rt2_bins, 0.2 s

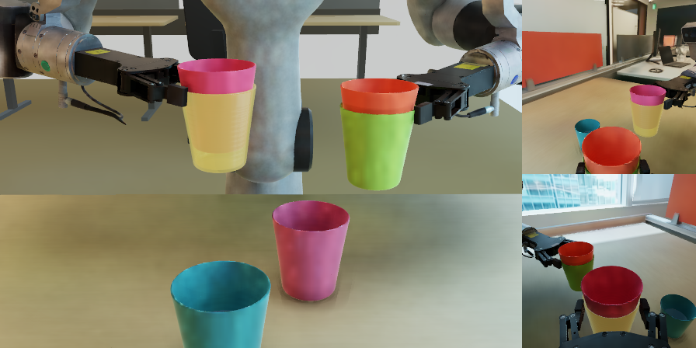R 295 -70 201, 42 90 -14, 91 -42 0, 69. L 283 137 179, 57 -81 -15, -82 -57 0, 68. Camera 848 -1 305, -94 0 -34, 0 100 0

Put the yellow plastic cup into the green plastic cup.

0 128 128 128 128 128 128 40 145 103 128 127 127 127 45
